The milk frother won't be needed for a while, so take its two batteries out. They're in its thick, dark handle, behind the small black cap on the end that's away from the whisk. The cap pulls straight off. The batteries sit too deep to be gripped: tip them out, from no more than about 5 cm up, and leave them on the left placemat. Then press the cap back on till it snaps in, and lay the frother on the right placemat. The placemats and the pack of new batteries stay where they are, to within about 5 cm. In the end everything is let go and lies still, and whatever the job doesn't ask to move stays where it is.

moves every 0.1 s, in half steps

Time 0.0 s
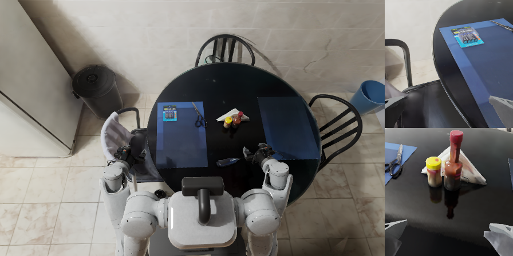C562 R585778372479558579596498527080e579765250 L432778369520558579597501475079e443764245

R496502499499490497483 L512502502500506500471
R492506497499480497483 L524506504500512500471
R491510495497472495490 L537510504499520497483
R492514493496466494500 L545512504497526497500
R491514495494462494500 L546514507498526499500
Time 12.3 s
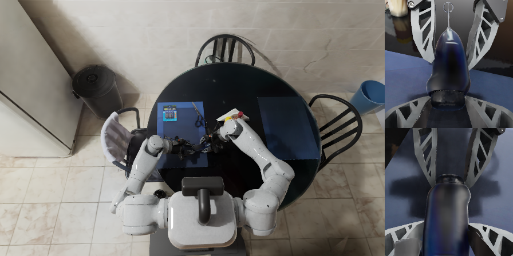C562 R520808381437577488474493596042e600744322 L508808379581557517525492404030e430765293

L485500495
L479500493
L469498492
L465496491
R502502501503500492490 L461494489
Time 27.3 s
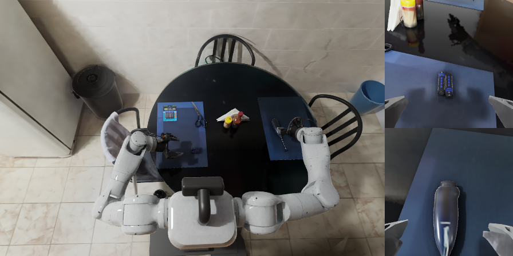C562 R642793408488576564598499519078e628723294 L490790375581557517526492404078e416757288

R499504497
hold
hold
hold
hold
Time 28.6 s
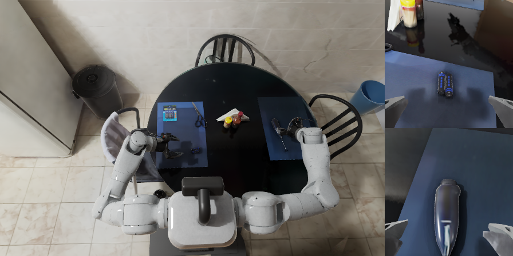C562 R642794408488576564598499519078e628723294 L490790375581557517526492404078e416757288

done
